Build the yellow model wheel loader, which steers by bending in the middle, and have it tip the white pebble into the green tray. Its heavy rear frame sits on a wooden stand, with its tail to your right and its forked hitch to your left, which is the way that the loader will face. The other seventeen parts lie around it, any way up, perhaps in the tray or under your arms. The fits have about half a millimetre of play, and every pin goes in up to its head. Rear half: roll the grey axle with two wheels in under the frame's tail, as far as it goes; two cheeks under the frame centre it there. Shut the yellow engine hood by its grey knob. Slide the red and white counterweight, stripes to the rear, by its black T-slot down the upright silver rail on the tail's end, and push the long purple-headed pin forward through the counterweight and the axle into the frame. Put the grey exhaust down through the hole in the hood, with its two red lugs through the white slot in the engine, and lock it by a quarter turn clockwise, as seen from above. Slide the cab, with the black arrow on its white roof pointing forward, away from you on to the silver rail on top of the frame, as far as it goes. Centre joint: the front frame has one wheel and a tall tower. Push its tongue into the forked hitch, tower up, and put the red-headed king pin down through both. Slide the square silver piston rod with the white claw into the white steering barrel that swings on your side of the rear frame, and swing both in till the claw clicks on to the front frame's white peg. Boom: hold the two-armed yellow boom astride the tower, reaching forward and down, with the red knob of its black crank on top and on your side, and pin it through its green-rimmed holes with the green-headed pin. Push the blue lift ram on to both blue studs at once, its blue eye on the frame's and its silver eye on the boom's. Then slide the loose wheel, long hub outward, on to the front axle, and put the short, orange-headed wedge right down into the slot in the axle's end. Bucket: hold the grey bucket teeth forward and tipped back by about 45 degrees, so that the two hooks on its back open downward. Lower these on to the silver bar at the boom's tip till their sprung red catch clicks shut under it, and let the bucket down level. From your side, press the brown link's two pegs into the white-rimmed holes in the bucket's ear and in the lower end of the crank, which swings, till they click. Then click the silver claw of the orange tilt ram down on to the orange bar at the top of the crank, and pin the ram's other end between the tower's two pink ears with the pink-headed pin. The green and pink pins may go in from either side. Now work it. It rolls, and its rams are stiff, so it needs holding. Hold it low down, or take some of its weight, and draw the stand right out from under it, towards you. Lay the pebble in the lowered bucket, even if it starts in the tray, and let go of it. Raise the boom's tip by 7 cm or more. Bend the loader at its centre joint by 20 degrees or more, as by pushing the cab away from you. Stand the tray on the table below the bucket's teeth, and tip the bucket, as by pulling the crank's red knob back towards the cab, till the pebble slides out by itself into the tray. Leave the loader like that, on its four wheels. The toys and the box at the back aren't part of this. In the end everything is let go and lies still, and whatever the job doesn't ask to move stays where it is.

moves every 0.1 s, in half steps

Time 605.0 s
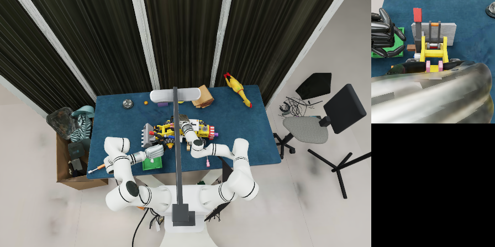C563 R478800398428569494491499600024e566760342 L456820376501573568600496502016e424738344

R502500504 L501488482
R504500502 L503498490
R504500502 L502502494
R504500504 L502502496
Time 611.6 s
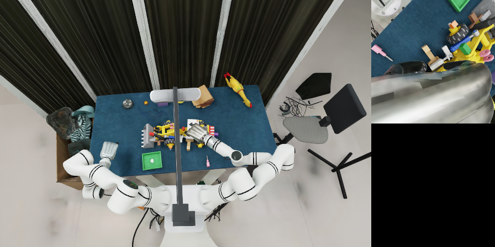C563 R510789372471596503424475559035e610737324 L391815362500597523510477597026e389725321

R522522472511482489500 L436516473491468487500
R515514483507490493500 L436518471491468487500
R506504495 L436518469491468487500
L439522467491468487500
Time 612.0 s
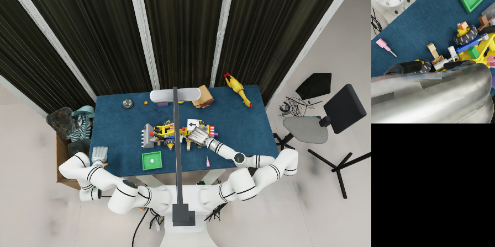C563 R512792369475597506419476554035e613737319 L380819356507598517485484598026e387723318

L441524467489468487500
L445526467491470487500
L452522472493476491500
L462520477493480493500
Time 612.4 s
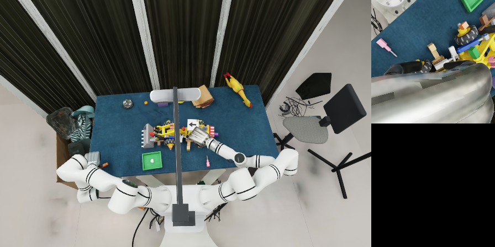C563 R512792369475597505419476554035e613737319 L370825349513598512465493594026e385723315

L479508490498490496500
L481508490498492498500e493498487
L481510488498490496500
L481510490498488496500
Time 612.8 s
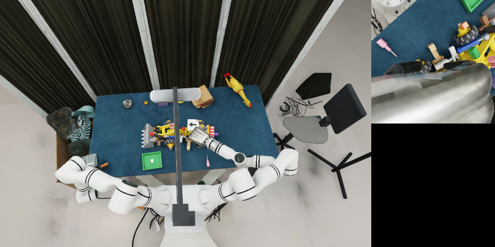C563 R512792369475597505419476554035e613737319 L367827347516598511459496591026e384722313

L481508492498490498500
L485506493498494498500
L485506493498494498500
L485506493498494498500
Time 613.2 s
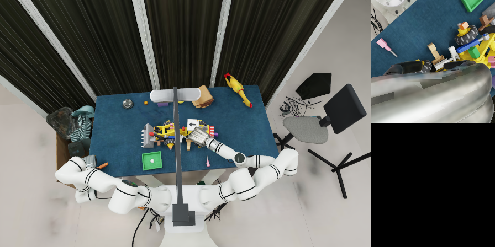C563 R512792369475597505419476554035e613737319 L365829345518598510454499589026e384723313

L485506493498492498500
L488502495
L492500499
L494498501
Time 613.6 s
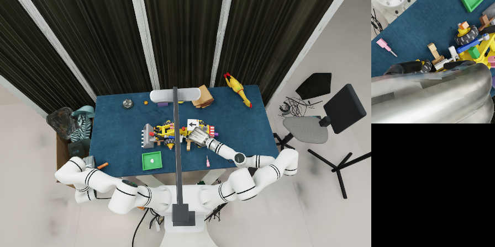C563 R512792369475597505419476554035e613737319 L364830344519598510452500588026e384723313

L496498502
L496498502
L496498502
L496498500
L496498500
L496498502
L496498502
L496498502
L496498502
L496498502
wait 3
L500504500
L502510502
L506516502
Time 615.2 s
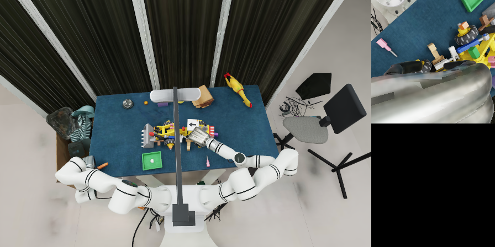C563 R512792369475597505419476554035e613737319 L363831345518598511451500587026e384724313

L508516503
L508516501
L506512500
L504512500500498502500
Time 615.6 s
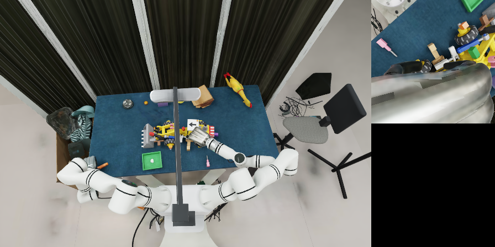C563 R512792369475597505419476554035e613737319 L364833345518598510451500587026e384726313

L504514502
L508516503
L506514502
L504510500
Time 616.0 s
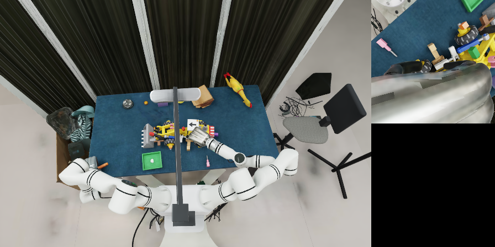C563 R512792369475597505419476554035e613737319 L365836345517598511451499587026e385729313

L504510500
L502514500
L504514500
L502512498
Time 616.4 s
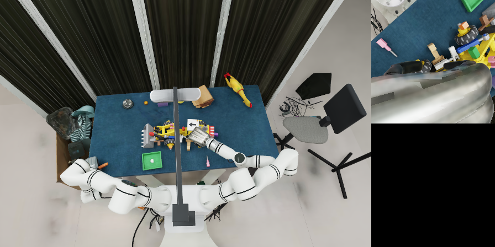C563 R512792369475597505419476554035e613737319 L365838346517598511451499587026e385731313

L502512498
L502512498
L504508500
L500500500
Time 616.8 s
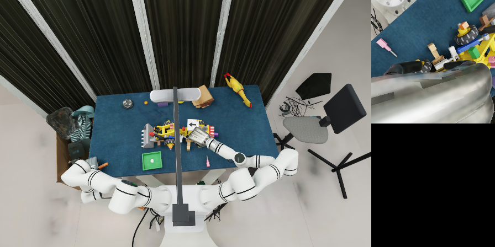C563 R512792369475597505419476554035e613737319 L365839345517598511451499587026e386732312

hold
L502500500
L502500500
L502498500500500500493
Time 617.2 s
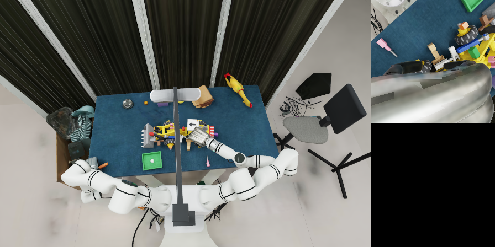C563 R512792369475597505419476554035e613737319 L365839345517598511450499587026e386732313

L502498500500500500493
L504500500500500500488
L504500500500502500490
L506500500500502500484
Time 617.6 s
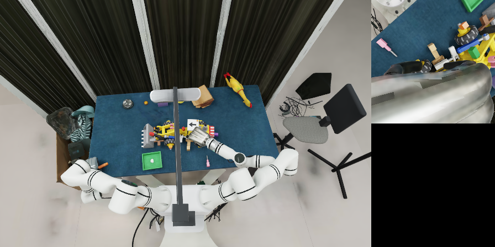C563 R512792369475597505419476554035e613737319 L365839345517598511451499587015e385732312

L508498501500502498487
L506500500500502498492
L502500500500502500492
L500500500500500500492
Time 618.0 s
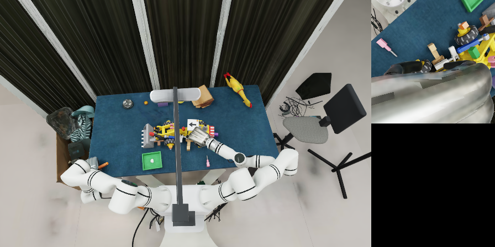C563 R512792369475597505419476554035e613737319 L365839345518598511451499587013e385731313

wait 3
L502490500
L502478500
L500472502
L500472502
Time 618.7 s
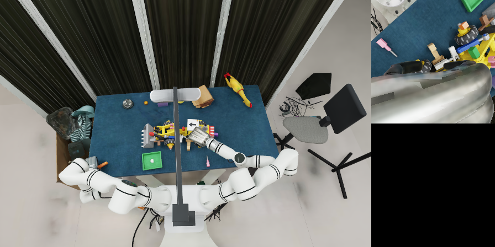C563 R512792369475597505419476554035e613737319 L366835345518598511450500587013e385728313

L502482502
L500492502
hold
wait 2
R504508494502496498500 L523482512500504500492
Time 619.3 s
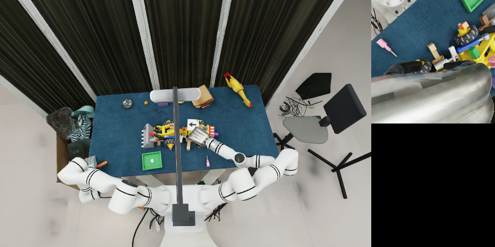C563 R512792369475597506419476553035e613737318 L366833345518598510451500587013e385725314

R511514487506490495500 L544464522500506498492
R513514483506490495500 L548458528502506496492
R513514483506490495500 L548460530502506496492
R515516485509488493500 L552460530502506496492
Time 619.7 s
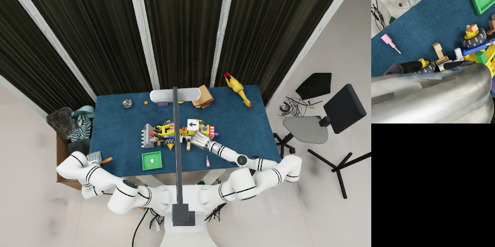C563 R515795366479597509414477545035e615740311 L376825350521597510455501589013e386718318

R513516485509488493500 L550460530502506496492
R513516485506490495500 L550464528502506496492
R513516483506490495500 L554466531502506496492
R515516485509490493500 L554468531502506496492
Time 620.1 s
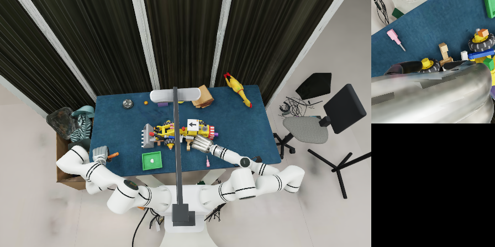C563 R518798363483598513409479537035e615745301 L387818356524597510459501591013e389712322

R515518483509490493500 L554468531502508496492
R515520483506490495500 L556468531502508496492
R513518483504490494500 L554470531502506496492
R513518483506490495500 L556472531502506496492
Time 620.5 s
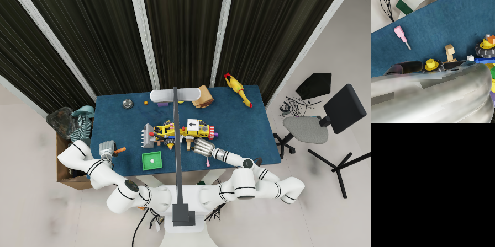C563 R521802360487597518406482528035e613751291 L398812362527596509464501593013e393707325

R515520483508490495500e484526456 L558472531502506496492e513478509
R513520483504492496500 L556472531502506496492e511478507
R513522483504492494500 L558474529502506494492
R515524483506490495500 L560474531502508496492
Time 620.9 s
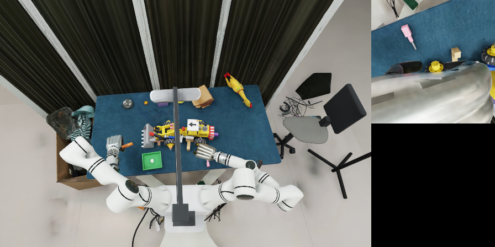C563 R525807356491597524403486520035e611755284 L410806368530595510469500595013e396702328

R515524483504490494500 L558476529500508496492
R514526481504490494500 L558476529500508496492
R514528481506490495500e484516475 L560476529502508496492
R513526483504492496500 L560478529502508494492
